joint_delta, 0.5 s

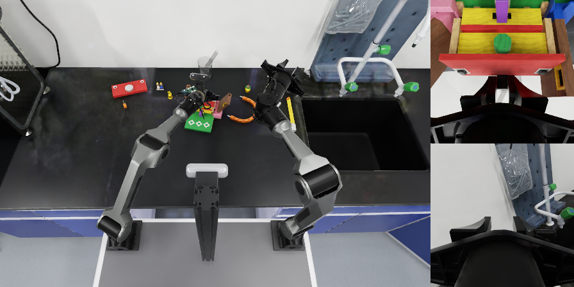R joints 24 92 -80 -85 53 -68, 461 -282 402, 86 -50 -13, -51 -80 -31, 34. L joints -29 145 -127 28 31 -37, 606 18 108, 76 -15 -64, 19 98 0, 16. Camera -199 -12 1038, 50 -2 -87, -1 -100 2

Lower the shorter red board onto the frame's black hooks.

R500500500500500500501 L502532445485522518484
